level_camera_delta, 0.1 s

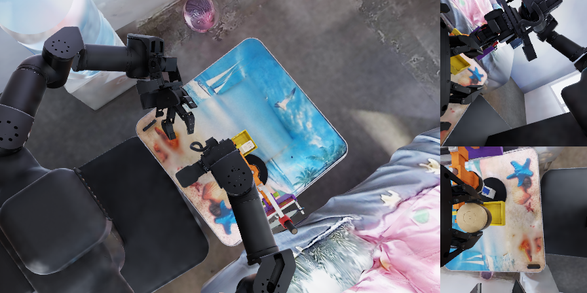R -6 1279 127, -2 99 12, -54 -11 83, 52. L -118 1243 186, 24 20 -95, -86 49 -11, 61. Camera 1497, 0 99 12, 100 0 0

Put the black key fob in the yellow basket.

R506515501492503497459 L495506505509503500499
